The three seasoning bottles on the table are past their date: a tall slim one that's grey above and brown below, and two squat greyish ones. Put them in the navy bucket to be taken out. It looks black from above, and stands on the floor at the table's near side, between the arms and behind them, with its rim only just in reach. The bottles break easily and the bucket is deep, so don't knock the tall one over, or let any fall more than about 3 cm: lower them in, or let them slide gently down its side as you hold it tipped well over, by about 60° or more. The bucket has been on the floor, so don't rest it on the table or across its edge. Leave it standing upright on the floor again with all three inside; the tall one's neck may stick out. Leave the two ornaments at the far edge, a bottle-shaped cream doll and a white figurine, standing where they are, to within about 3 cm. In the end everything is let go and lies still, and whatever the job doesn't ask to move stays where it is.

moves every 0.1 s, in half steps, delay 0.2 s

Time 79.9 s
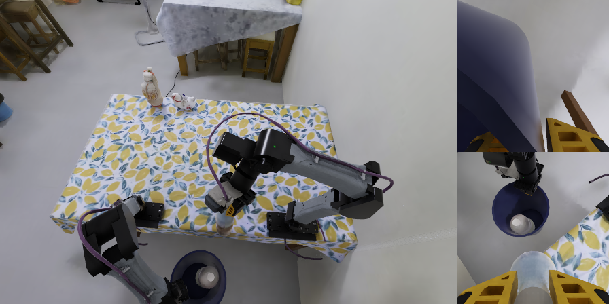C559 R500641285460577450425504566020 L457728234490599497407490464011

R447458390480436540490
R462454415479452534490
R466456419479456534490
R469456425479458532490
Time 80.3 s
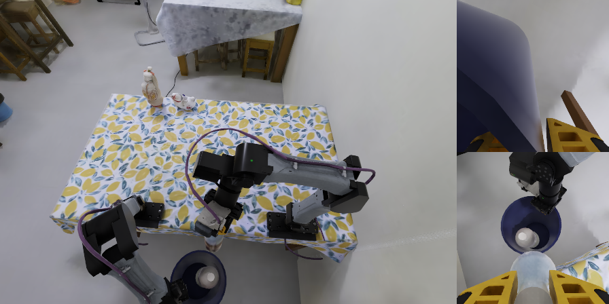C559 R494643272469574440410499544020 L457728234490599497407490464011

R468460421479456532490
R473458430477464528490
R478460440476468526490
R481460446476472526490
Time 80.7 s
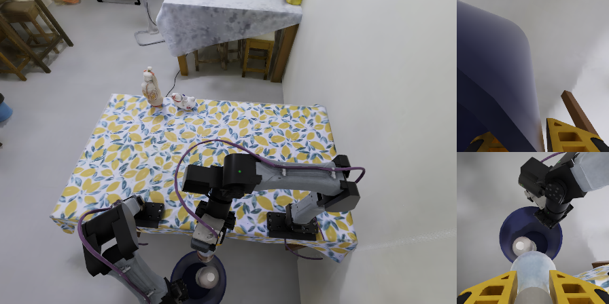C559 R490645266474573436405493531020 L457728234490599497407490464011

R483464443476472524490
R485468443476474520490
R487472445476474518490
R489476449475476516490
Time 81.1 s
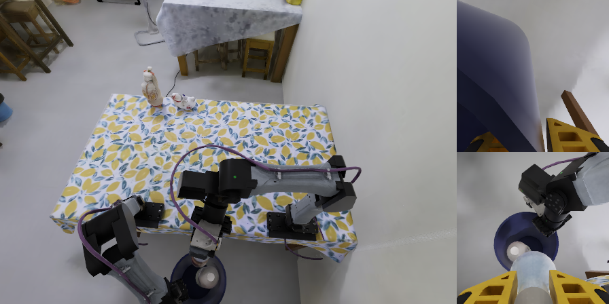C559 R488645263474571435404488525020 L457728234490599497407490464011

R491480449475476516490
R491480449475476516490
R493474452475476514490
R494468456475478514490
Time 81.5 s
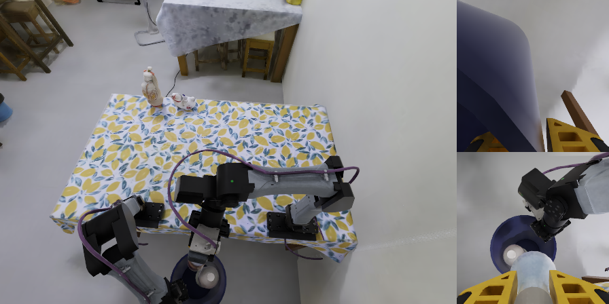C559 R487647261475570434403486522020 L457728234490599497407490464011

R496466458475480514490
R496464460475482512490
R498464460475482512490
R500464460477482512490
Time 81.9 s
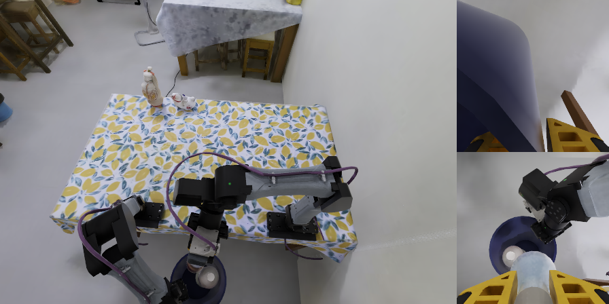C559 R487648260475570433403485520020 L457728234490599497407490464011

R500464460477482512490
R500464460477482512490
R500464462477482512490
R500464462477482512490
R500464462477482512490
R500464462477482512490
R500464462477482512490
R499466464477482510490
R499468470479486508490
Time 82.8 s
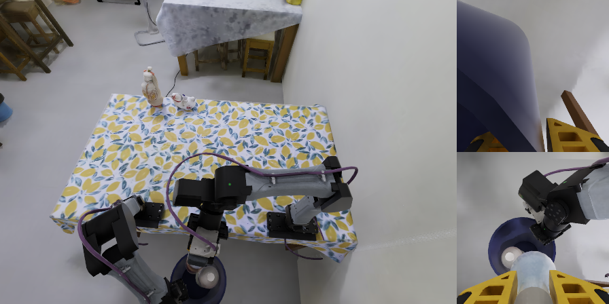C559 R486647259475569432403484519020 L457728234490599497407490464011

R500472478482490506490
R500472482484492505490
R502472482484492505490
R502472482484492504490
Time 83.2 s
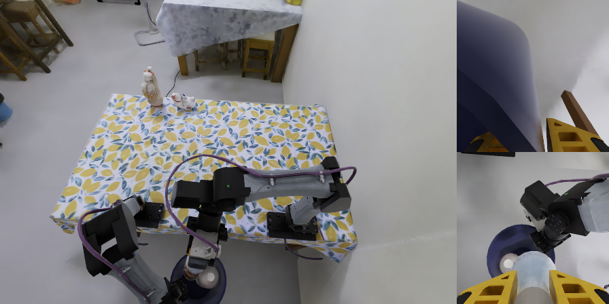C559 R486646257476567429403483516020 L457728234490599497407490464011

R502474484484494504490
R502474484486494503490
R502474484486494503490
R502474484486494503490
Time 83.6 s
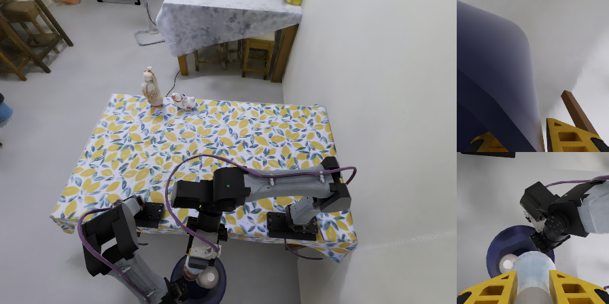C559 R486646257476566429403482516020 L457728234490599497407490464011

R502474484486494503490
R502474484486494503490
R502474484486494503490
R502474484486494503490
R503476486486494503490
R501478488488496503490
R499482492492496503490
R499486494
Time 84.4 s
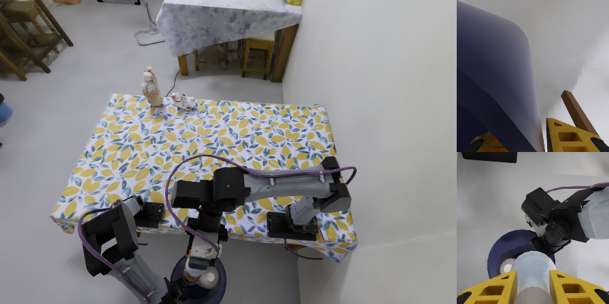C559 R486645256477564426403483515020 L457728234490599497407490464011

R500488496
R500490496
R500490496
R502508502500502496490
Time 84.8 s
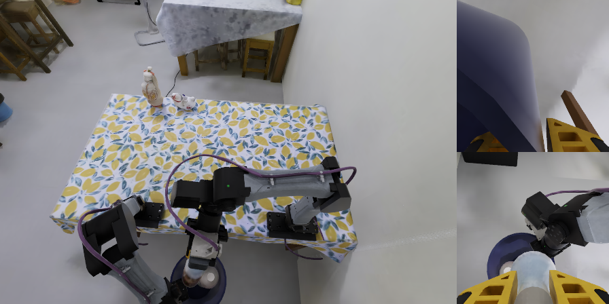C559 R486644256477562425403482514020 L457728234490599497407490464011

R503526506503504490490
R502552516508510483490
R500578526514516479490
R498602526516512480490
R496612524519508484490
R491610515515500491490
R489608509514494497490
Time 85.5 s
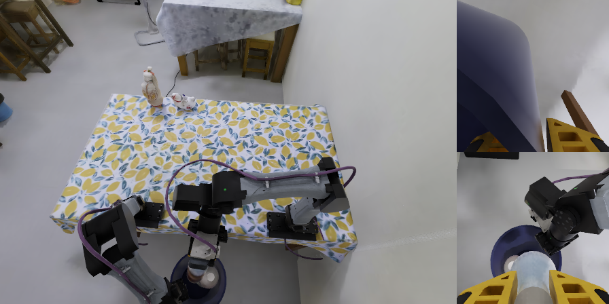C559 R487653257480566428402487516020 L457728234490599497407490464011

R489606507510490503490
R490606505510488503490
R492606501508490503490
R492606499508490503490
